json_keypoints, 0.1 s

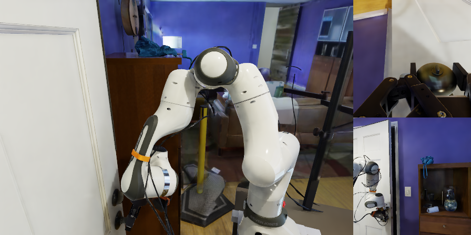R -93 475 -590, -19 29 -94, -97 -22 12, 53. Camera -618 113 102, 88 29 -37, 31 -95 0
{"arm": {"points": [-70.5, 439.6, -477.6, -57.7, 482.7, -594.7, -128.2, 466.4, -585.7]}}

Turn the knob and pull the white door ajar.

{"arm": {"points": [-68.9, 446.8, -477.1, -76.0, 486.7, -591.2, -107.1, 479.4, -587.3]}}
